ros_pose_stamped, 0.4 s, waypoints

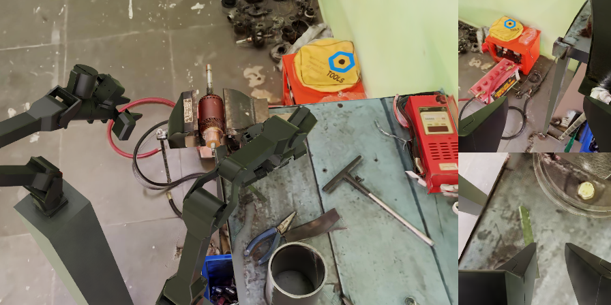R 388 -149 98, 11 36 -93, 95 -30 0, 21. L 292 205 134, 78 -20 -59, -24 -97 1, 58. Camera -248 -594 1325, 42 36 -83, 65 -76 -1
right_pose: {position: {x: 0.3876, y: -0.1494, z: 0.0979}, orientation: {x: -0.791, y: -0.582, z: -0.152, w: 0.113}}
right_gripper: {position: 0.0213}
left_pose: {position: {x: 0.2918, y: 0.2051, z: 0.1338}, orientation: {x: 0.887, y: -0.106, z: 0.447, w: 0.058}}
left_gripper: {position: 0.0578}

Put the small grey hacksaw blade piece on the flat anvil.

right_pose: {position: {x: 0.3676, y: -0.1448, z: 0.0440}, orientation: {x: -0.735, y: -0.647, z: -0.154, w: 0.133}}
right_gripper: {position: 0.0319}
left_pose: {position: {x: 0.2918, y: 0.2051, z: 0.1337}, orientation: {x: 0.887, y: -0.107, z: 0.446, w: 0.058}}
left_gripper: {position: 0.0573}
